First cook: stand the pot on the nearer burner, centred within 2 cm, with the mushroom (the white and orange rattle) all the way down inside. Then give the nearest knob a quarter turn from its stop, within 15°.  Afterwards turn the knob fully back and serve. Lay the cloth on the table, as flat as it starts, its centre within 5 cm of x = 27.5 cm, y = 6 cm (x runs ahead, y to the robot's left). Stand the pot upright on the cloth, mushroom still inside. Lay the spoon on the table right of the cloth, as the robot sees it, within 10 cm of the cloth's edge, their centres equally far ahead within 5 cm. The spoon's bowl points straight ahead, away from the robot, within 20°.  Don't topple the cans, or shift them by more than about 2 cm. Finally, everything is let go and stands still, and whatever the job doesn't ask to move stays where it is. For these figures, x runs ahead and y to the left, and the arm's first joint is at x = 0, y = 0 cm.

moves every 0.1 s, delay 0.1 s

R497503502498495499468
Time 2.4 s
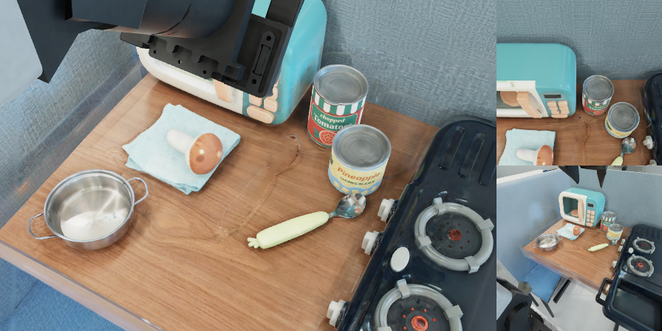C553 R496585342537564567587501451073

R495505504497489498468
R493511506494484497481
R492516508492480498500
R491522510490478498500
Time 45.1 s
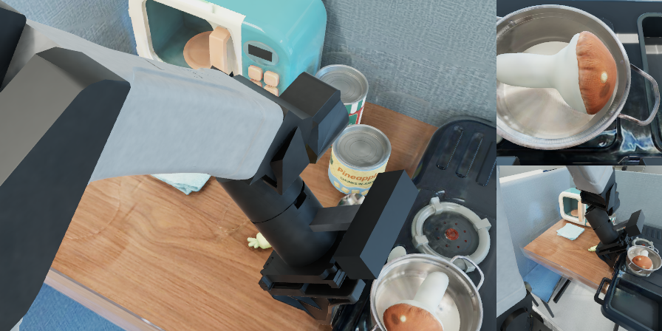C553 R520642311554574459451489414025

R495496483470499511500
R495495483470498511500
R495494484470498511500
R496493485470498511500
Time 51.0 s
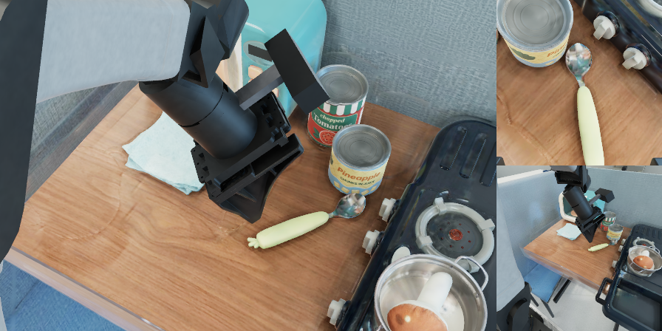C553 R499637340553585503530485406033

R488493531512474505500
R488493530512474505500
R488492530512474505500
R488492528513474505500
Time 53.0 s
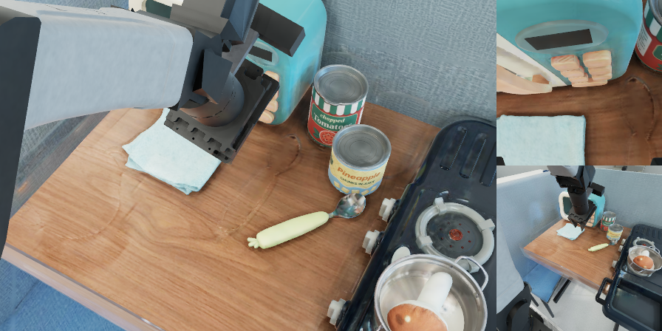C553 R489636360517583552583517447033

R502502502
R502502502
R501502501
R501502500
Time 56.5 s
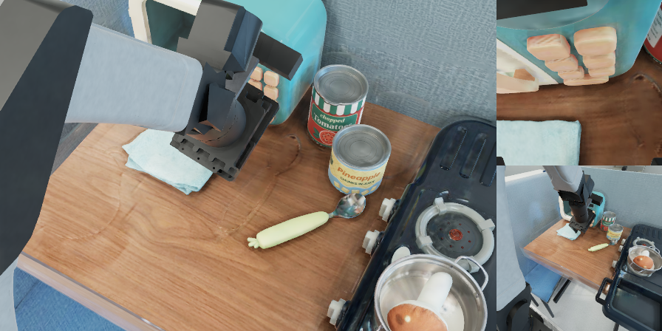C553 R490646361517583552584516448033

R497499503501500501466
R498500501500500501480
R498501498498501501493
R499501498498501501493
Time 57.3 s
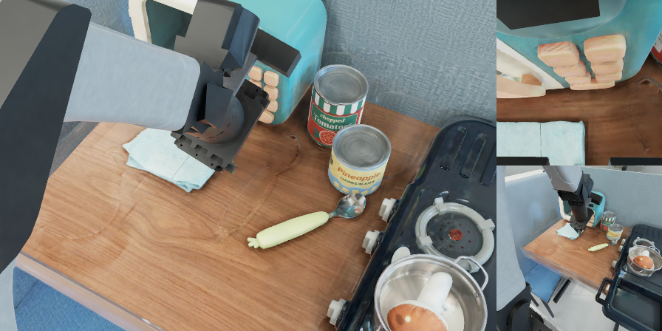C553 R489645362516583554584517448007

R500501498
R500501498
R500501498
hold
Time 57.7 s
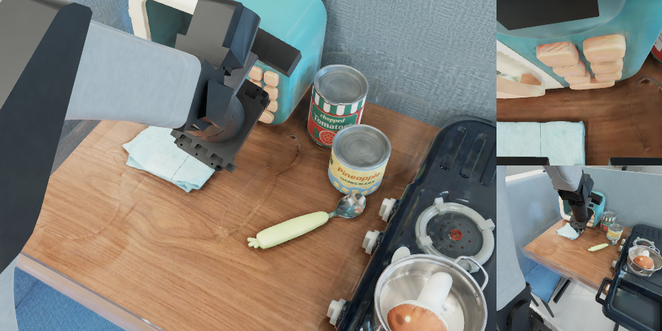C553 R489645362516583553583517448007

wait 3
R499494497500499500493
R499486495
R499486482500498500493
R499485471
R499487461502497499493
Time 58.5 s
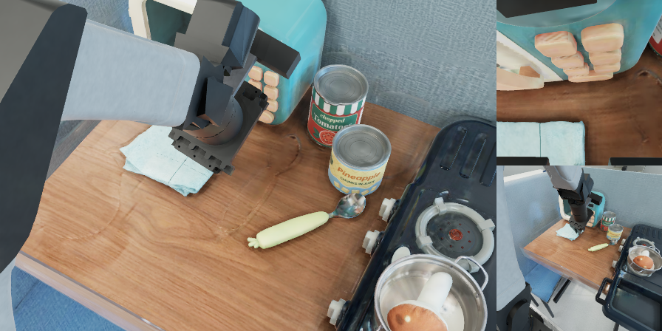C553 R487645358515585550583517447007

R502487459504497498493
R503486464505496497493
R503486466506496497493
R503487470507495497493
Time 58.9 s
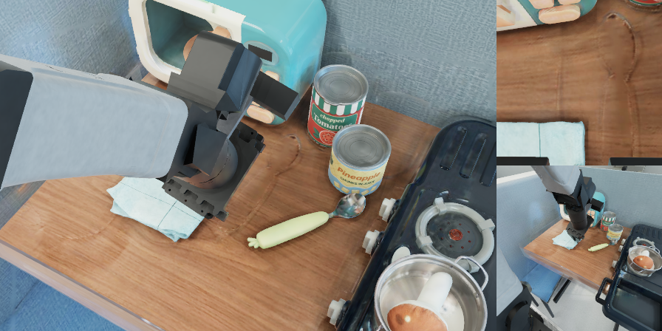C553 R486644341513587548583517447007

R503488472507496497493
R503489482506496497493
R504489487507496496493
R505490490508496496493
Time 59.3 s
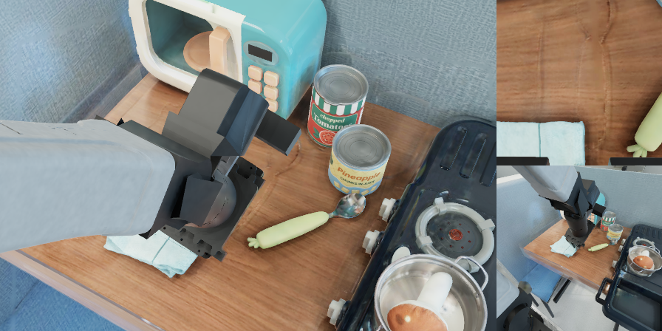C553 R486644333513586549584517448007

R506491489508497496493
R507490495508497495493
R506492500507497495493
R504495503507497496493
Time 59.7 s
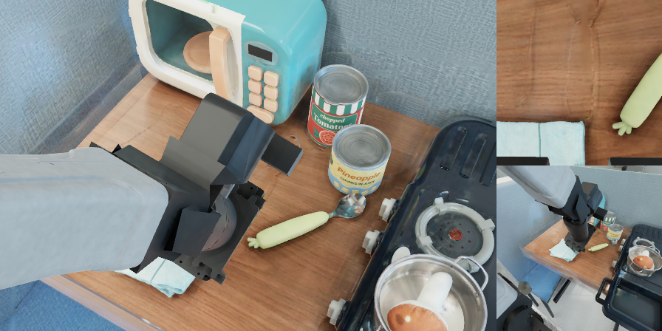C553 R486644328513586550584517449007

R504497503506498496493
R505498503506498496493
R506498505506499496493
R506498504506499496493
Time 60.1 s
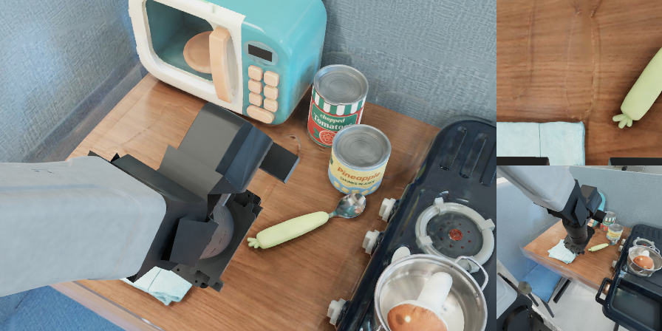C553 R486645327512586549584518449007

R506498504506499496493
R506497504505499496493
R506497503505499496493
R506497503504499496493
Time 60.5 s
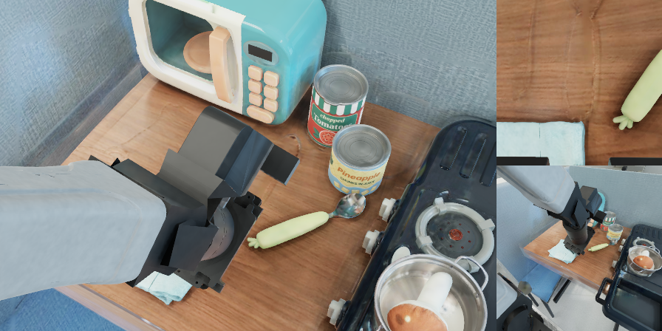C553 R486645327512585551584518450007

R506497503504499496493
R505497503504499497493
R504497502503500497493
R503497502
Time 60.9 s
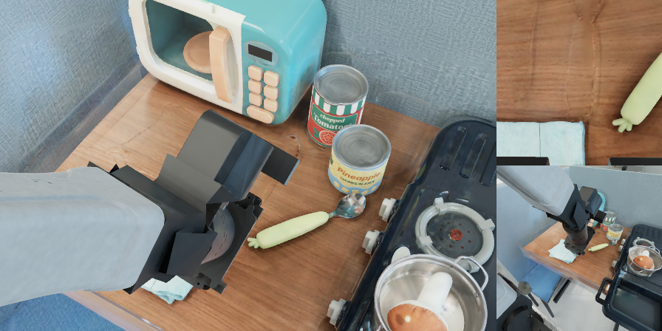C553 R487645327513584553585518451007

R502497502
R502497502
R502497502
R502497502
R501498502
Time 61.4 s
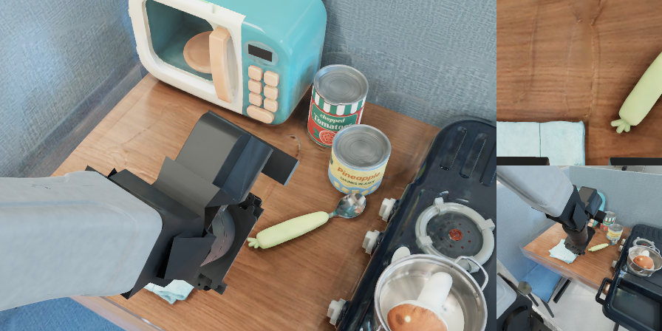C553 R487645327514584553585517451007

R501498502
R501498502
R501498502
R501498502
R500498502
R500499502
R500499502
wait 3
R500499501500500500514
R500499501500500500511
R501499500500500500511
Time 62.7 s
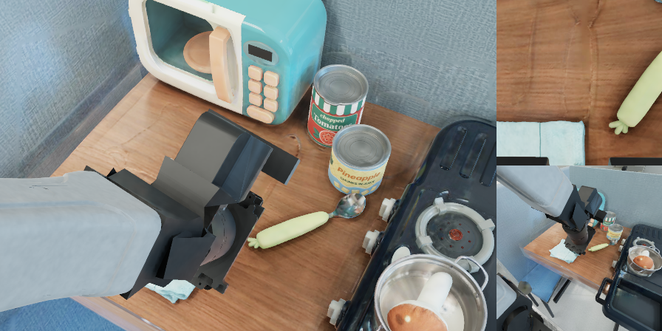C553 R487645327514583554585517451022

hold
hold
hold
hold
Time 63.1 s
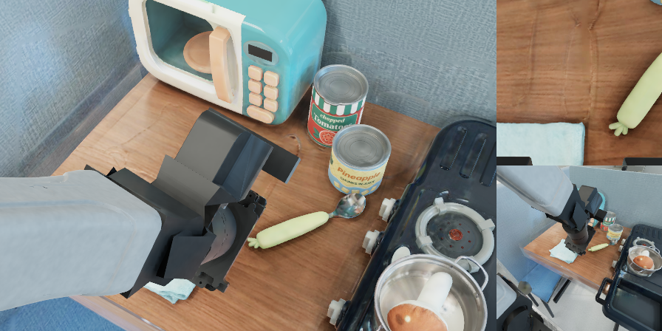C553 R487644328515583554585517451017

R496493492496500503500
R492485485492501505500
R499476483489505505500
R507472481487509504500
R516475478483513505506
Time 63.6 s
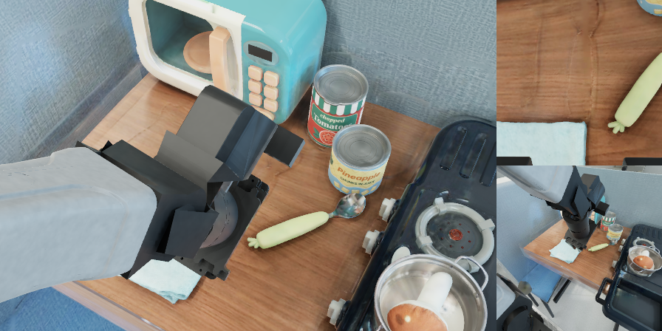C553 R489636328515585551584516449017

R521479474480517506506
R525482473478519507500
R525486472476520508500
R527487475477520508500
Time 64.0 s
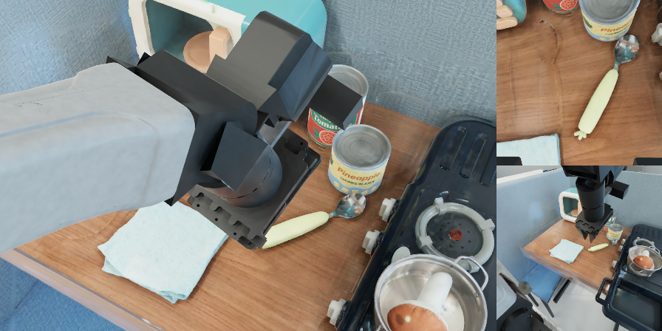C553 R502623326522591535573508432023

R529487480479519508500
R531489480479519507500
R531493479479520508500
R516501479482515507500
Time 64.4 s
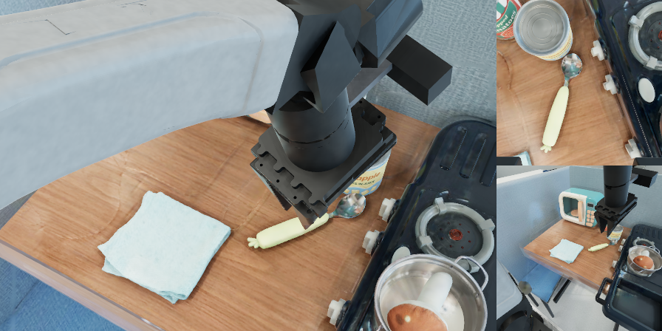C553 R514617325525595520560501420023

R517505478482515508500
R520506479480516509500
R517506484484513507500
R523508485485514506500
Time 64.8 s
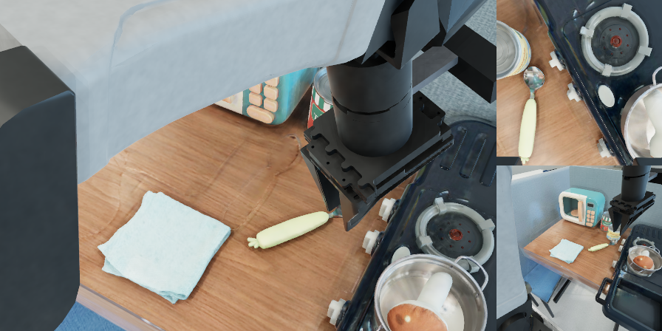C553 R525615323524597504549492413023

R522509483484514507500
R518508488487511506500
R520515490489510504500
R514519489490509504500
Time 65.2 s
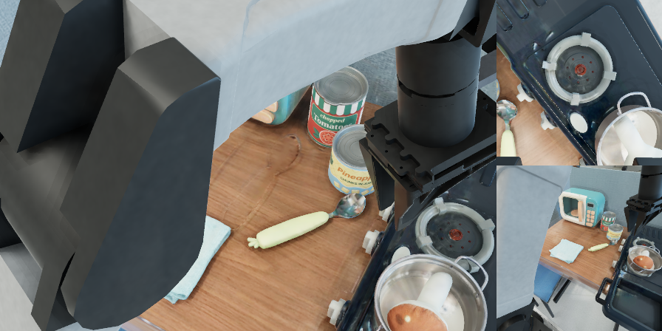C553 R532616322522597493540485409023

R512516493492507504500
R508523492494505503500
R502527489494504504500
R499524490495503504500
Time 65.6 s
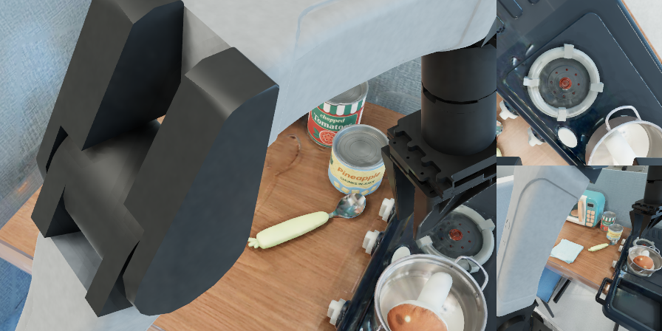C553 R536618321521597489536482408023

R499527491496503503500
R500528492497502503500
R499530492497502503500
R501523493497502502500
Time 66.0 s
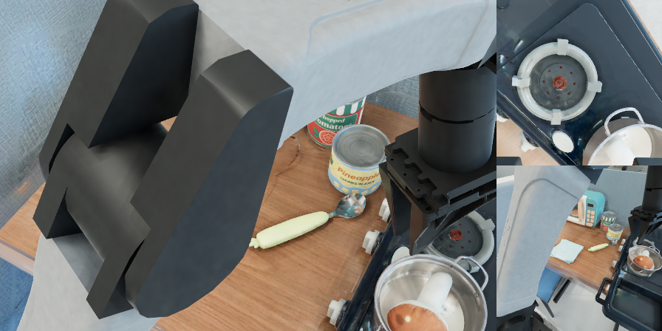C553 R536623320519597487535481408023

R501520494498501502500
R499519494497501502500
R497522492497501503500
R496522491496501504500
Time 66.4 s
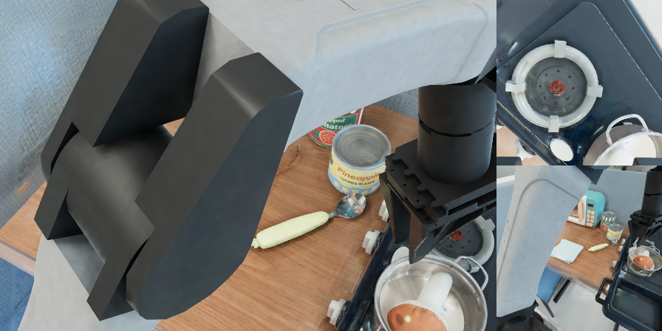C553 R536626319520597487535481408023

R497520491496501504500
R498516492497501503500
R497516493497501503500
R496516493497501503500
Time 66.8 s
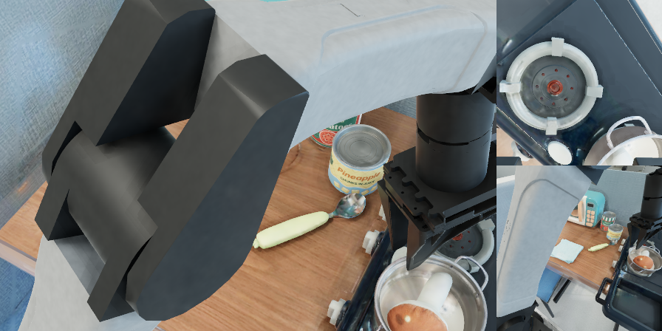C553 R536627319519597487534481408023

R497514493497501503500
R497513493497501503500
R497512494497501503500
R497511494497501503500
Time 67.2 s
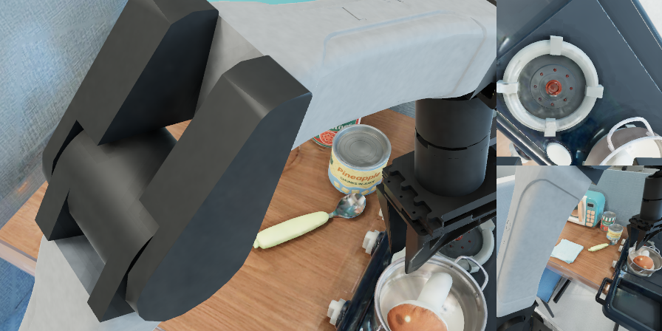C553 R536628318519597486534480408023

R498509496497500502500
R498507497
R499503499
hold
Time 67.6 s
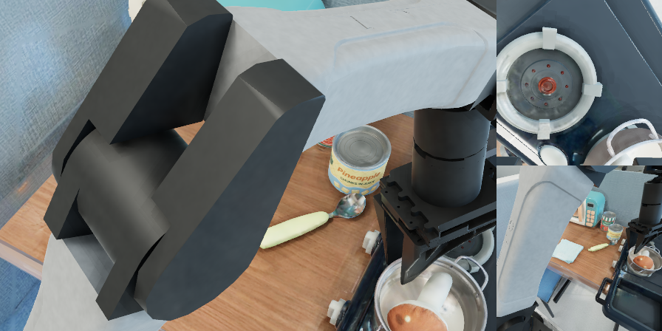C553 R535631317517597483534479409023

hold
hold
R500499501501500500476
R500499501501500500476
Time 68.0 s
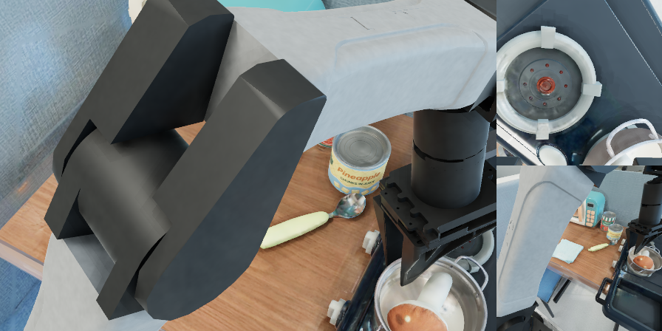C553 R536631317517597483534478409011

R500499501501500500489
R500499501501500500494
R500499501501500501494
R500499501501500501494
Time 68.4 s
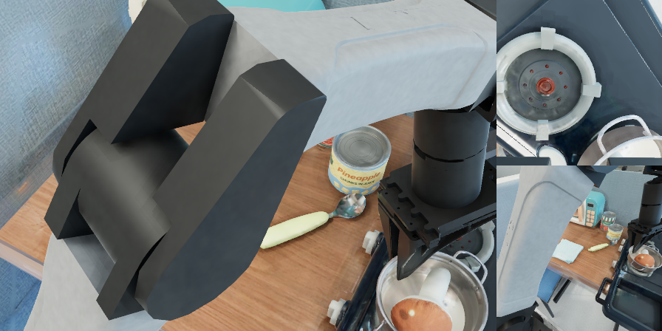C553 R536631317517597484534479409006

hold
hold
hold
hold
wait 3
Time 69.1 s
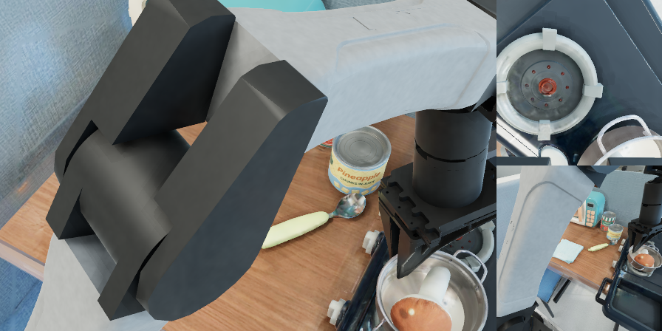C553 R536631317516597484534480408006

hold
R498489499499501500494
R496478498
R492475503500502499494
R488476507501502498494
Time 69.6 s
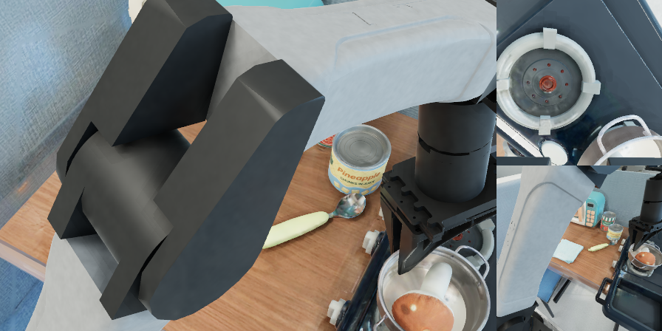C553 R536627317516597484534480408006

R474486511
R463491515
R461493515
R460494515501501497494
